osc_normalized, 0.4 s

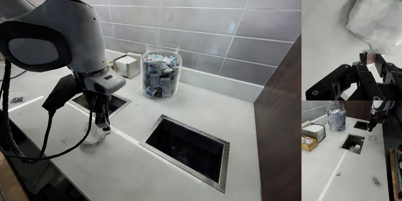R 389 -285 63, -1 -1 -100, 65 76 -1, 23. Camera 231 -575 399, 67 44 -60, 57 -82 3

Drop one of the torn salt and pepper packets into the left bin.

[0.140, 0.275, -0.014, 0.000, 0.001, 0.098, 1.00]
